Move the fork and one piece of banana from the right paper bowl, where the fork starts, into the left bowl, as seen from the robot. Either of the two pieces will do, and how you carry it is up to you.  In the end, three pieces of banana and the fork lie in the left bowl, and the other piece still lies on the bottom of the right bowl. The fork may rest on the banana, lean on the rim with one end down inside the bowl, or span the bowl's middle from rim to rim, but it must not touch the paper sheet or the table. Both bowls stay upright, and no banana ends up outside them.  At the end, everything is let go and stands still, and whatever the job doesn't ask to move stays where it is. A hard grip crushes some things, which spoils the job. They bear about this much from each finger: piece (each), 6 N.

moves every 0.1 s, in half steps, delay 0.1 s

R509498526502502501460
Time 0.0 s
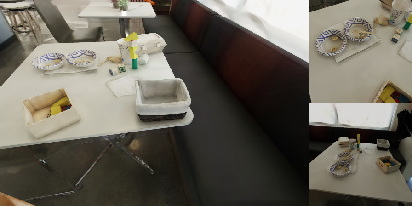C543 R387534346520565573596500473075

R516498553502506499460
R524502580502508499466
R531516594500512500488
R526526583498512501507
R524530580499512502500
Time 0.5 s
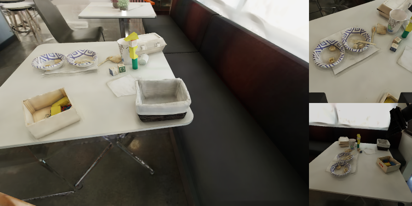C543 R391532356523563574595500470028

R521530583500512500500
R521534592500512500500
R520544594500512500500
R519552591500512500500
R518556587498514501500
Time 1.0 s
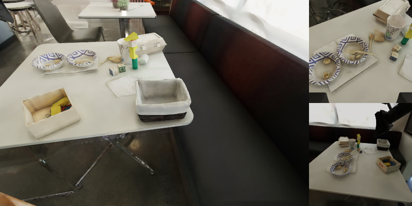C543 R396535372528562573594500465027

R516560586498512501500
R516564586499512502500
R516568582498512499500
R512578579498512501500
R509580576498512501500
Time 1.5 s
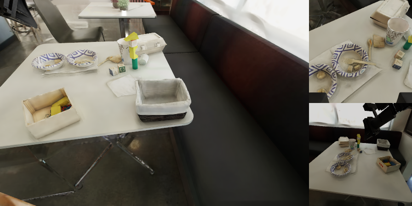C543 R401544387532561572591500459027

R507578567498510501500
R506574556496510501500
R503566547496508501500
R501560540498508501500
R499556533496506501500
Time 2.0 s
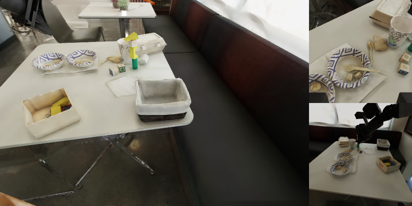C543 R403553398536561570589500454027

R497552524496504501500
R496550520496504501500
R495552517494504500500
R494554519494504500500
R494558519493504502500
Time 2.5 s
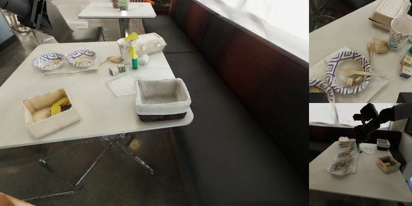C543 R404555401538560571588501453027

R493560517491504502500
R494556515493502502500
R492550512493502502500
R491546508493502502500
R492544506493502502500
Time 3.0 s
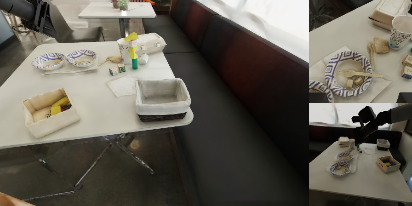C543 R404558403538560570588501452027

R492544506493502502500
R492544506491502502500
R492544506491502502500
R491542504491500502500
R492530498494500500500
R497512497
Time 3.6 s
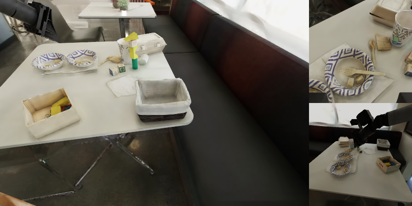C543 R403562404538562569587500451027

R501502496
R501502496
R501502496
R501502496
R501502496
R501502496
R501502496
R501502496
R501502496
hold
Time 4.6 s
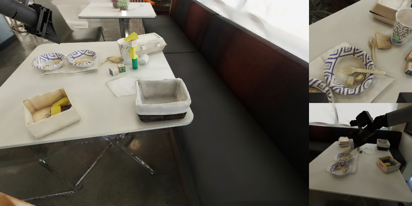C543 R403563404539562568587499451027

hold
R500496500
R500496500
R500494500
R500494500
R500494500
R502494501
R502504513
R505512524
R510524538
R511536553499500502500
R514554560
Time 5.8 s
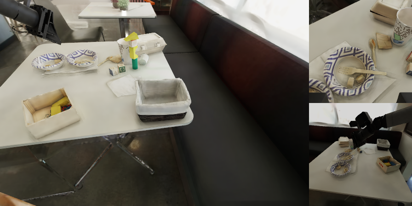C543 R404564406539562568587500451027

R514566558
R511576553495500503500
R511580555495500503500
R510580553495500503500
R509580546495500503500
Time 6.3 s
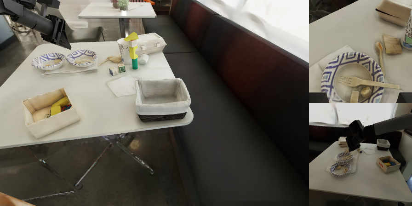C543 R406575418539562568587500451027

R508578536493500504500
R507574527493500504500
R502560513491500504500
R499558504490498505500
R499556502490498505500
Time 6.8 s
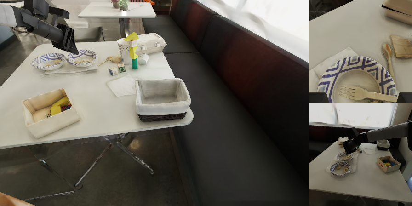C543 R408585425539561569587500451027

R499554504490500505500
R499556502490500505500
R499556498488498505500
R497556495488498505500
R495552494488498505500
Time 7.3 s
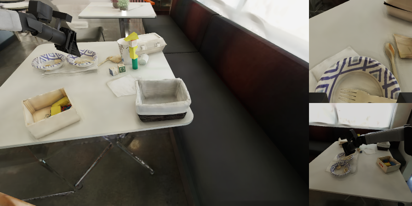C543 R408589428539561569587500451027

R496552493488498505500
R496552493488498505500
R496548493488498505500
R496544493490498505500
R495540490490498505500
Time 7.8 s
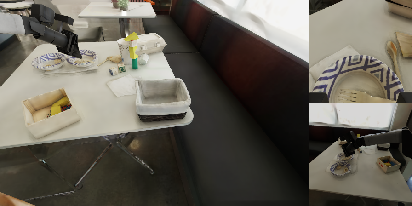C543 R408591428539561569587500451027

R495538488490498505500
R495538488488500505500
R495538488488500505500
R497536489490500505500
R497528489493500504500
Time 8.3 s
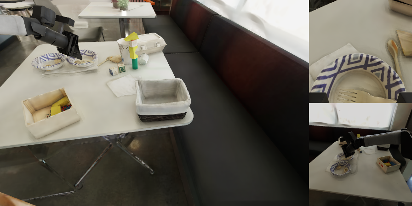C543 R408594428538563568587499451027

R498514493
R499504498
hold
hold
R501502498500500500482
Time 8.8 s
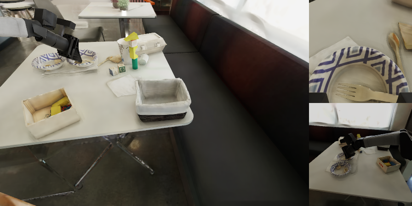C543 R408596427538565566587499451027

R501502498500500500482
R501502498500500500494
hold
hold
hold
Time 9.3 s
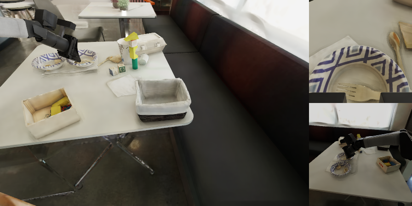C543 R408597427537565566587500451009

R501496498
R502482501
R501470502502500499500
R502446507507500498500
R504424509511500497500
R502398513516500496500
R504372516520500495500
R505356518523500494500
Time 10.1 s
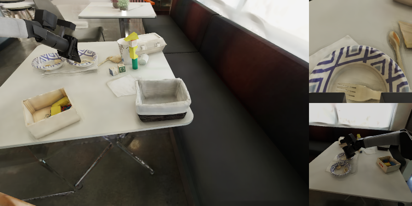C543 R408596427537565566587500451009

R505348520524500495500
R503370518522500496500
R504398514518500497500
R503418511514500496500
R503426511513500498500
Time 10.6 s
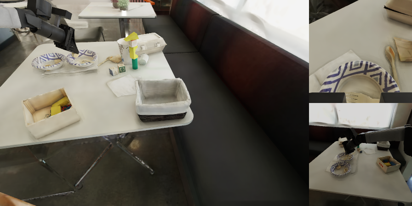C543 R408585428538561570587501451009

R503426511513500498500
R504426509513500498500
R503428511513500498500
R503432511513500498500
R504452509509500496500
R502478507
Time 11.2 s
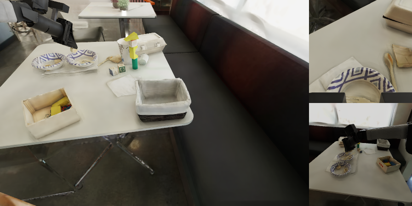C543 R408578429539557572587503451009

R501502502
R500516500
R501522498
R501520498
R501520498
R501520498
R501520498
R501520498
R501520498
R501518498
R501518498
R501518498
R500518500
R500518500
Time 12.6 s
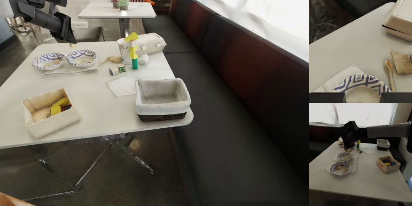C543 R408574430539555574587504451009

R498514499
R499506498
hold
R500496500
R500496500
R484490504502494501500
R469486506502490499500
R450480506502484499500
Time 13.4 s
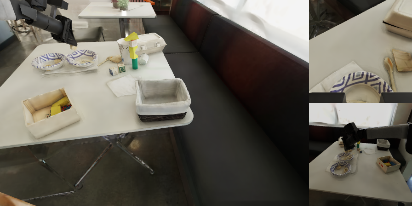C543 R408577430539556573587503452009

R435472508504480499500
R412450516511474499500
R395420523517468499500
R388396528524466497500
R418386530528474498500
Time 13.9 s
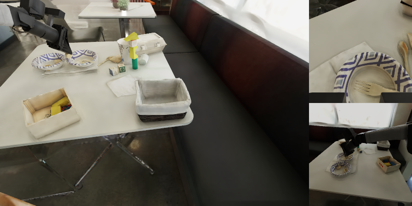C543 R398585427530564571592499461009

R421386529530474498500
R443398525528480498500
R431414515521476498500
R411422511520470497500
R405424510520470497500
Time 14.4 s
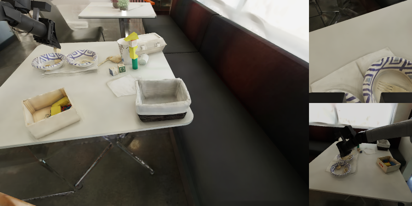C543 R387580429521561577596500473009

R396432507519468499500
R396440505519468499500
R419438507519474499500
R443462508515480500500
R464482510512486501500
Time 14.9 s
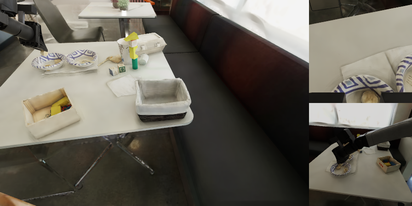C543 R371583426508562578599500490009

R478500510508492502500
R482516505504494501500
R483514508504494501500
R484528506501494502500
R482540503
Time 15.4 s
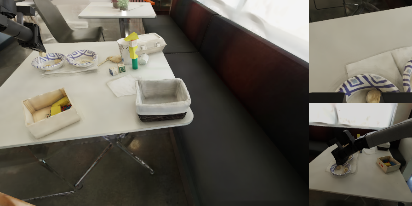C543 R369584426506562578600500493009

R483548501498496501500
R485546500
R485540502
R485532502499496502500
R485528502
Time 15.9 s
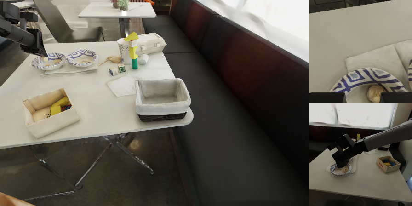C543 R369590425506565576600500493009

R484528504
R485530502499496502500
R485528502
R485524502
R486516504
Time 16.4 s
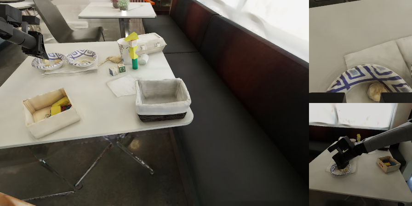C543 R369593425506566575600500493009

R486510506
R486510506
R486508506
R488504505
R489502503
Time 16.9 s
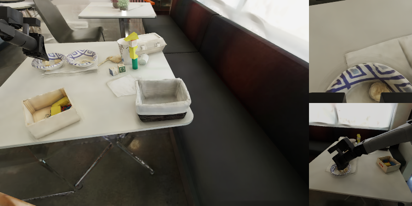C543 R368595425505566575600500494009

R491500502
R496502499
hold
R503502497
hold
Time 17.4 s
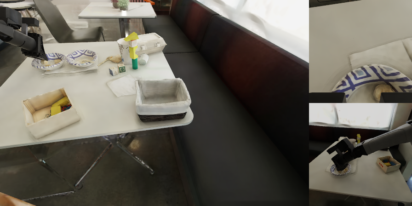C543 R367595426503565576600501495009

hold
R504496501
R504496501
R504496501
R504496501
R504496501
R502496501
R502496501
R502496501
R502496501
R502496501
R502496501
R502496501
R502496501500502500525
R502496501500502500525
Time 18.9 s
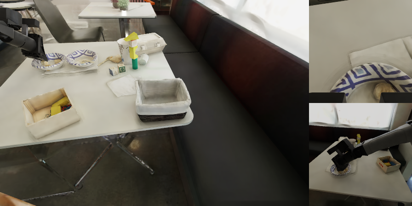C543 R367596425503566575600500495014

R502496501500500500514
R502496501
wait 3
R501484504504500499500
R500470506
R500446508511500499500
R500422513515500500500
R502388515521500500500
R501354519527500500500
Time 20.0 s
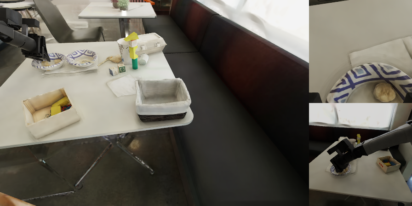C543 R367595425503566575600500495034

R523336515526496489500
R544336507524492476500
R567374493513486464500
R589412482503484455500
R600444471492482450500
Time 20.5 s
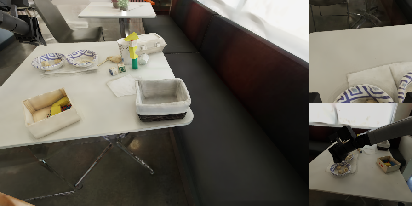C543 R371575428505556583600491500034

R602460465487482446500
R594460463485480445500
R587454465485478445500
R583448464484476447500
R586446463484476447500
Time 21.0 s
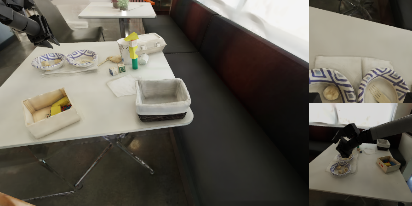C543 R388576424511561578592464515034

R588444461482476447500
R588442461482476449500
R585444458482474449500
R585444460479474450500
R581444459479472450500
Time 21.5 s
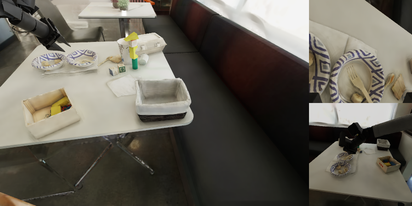C543 R403576418517568572576445534034

R579448459479472452500
R555448468486480463500
R548450470485482466500
R544454471486482469500
R538456471487484473500
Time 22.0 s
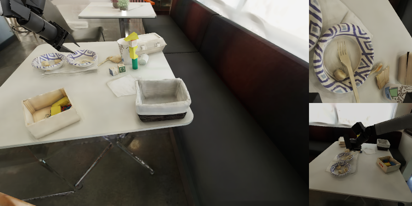C543 R415575414521572566556436552034

R539460474488488476500
R537462473490490478500
R533464474489490480500
R527464479492494483500
R523470480494496486500
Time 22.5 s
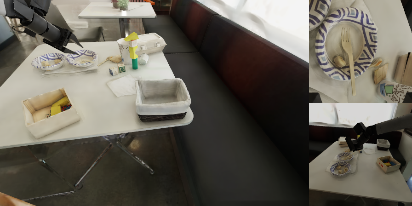C543 R420575411522575563544435562034

R520474481493496488500
R518478480493498490500
R521484479492498491500
R518482480494500492500
R515482484496502493500
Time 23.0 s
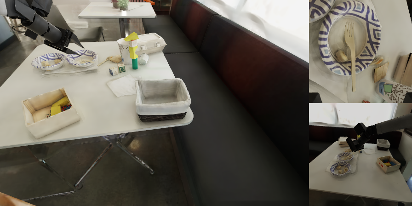C543 R421576410523576561539435565034

R513480485497502495500
R510482486
R510482486
R510480486
R510480486
R507480490
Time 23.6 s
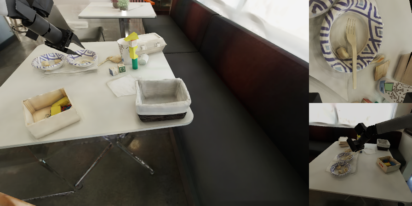C543 R422576409524577560538436567034

R504480493
R501480498
R498488499
hold
R498510499
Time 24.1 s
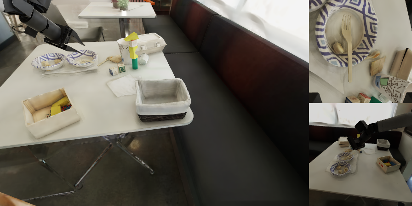C543 R424572408525575561538435565034

R496514499
R498512499
R498512499
R498510499
R498508499
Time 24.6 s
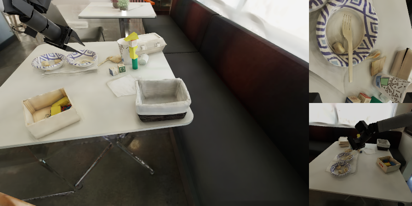C543 R424572408525576560538435566034

R498508501
R499504502
R499504502
R499504502
R499504502
R499504502
R499504502
R502514509
R504524516
R507536525
R511548532499498498500
R513560539
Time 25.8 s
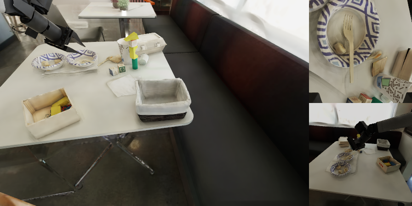C543 R424574409525576560538435566034

R513566539
R513562539
R514554537
R512536531
R512530529
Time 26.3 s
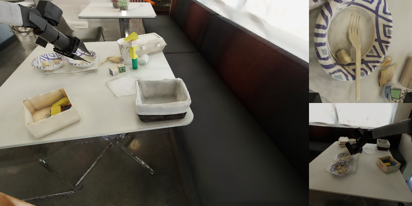C543 R425585413525578558538437568034

R511526528505500497500
R512526529505500497500
R510530524
R508532521
R509532519
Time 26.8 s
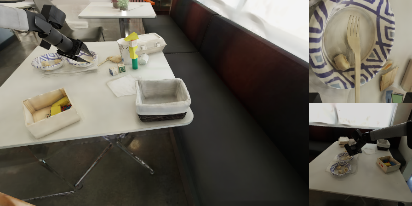C543 R426588416525577558537437568034

R509526519
R507524519
R507524519
R508522517
R506520514
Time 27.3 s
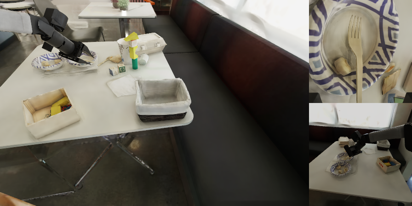C543 R426591417525577559537437568034

R507518512
R507516512
R507514512
R505516512
R505514510
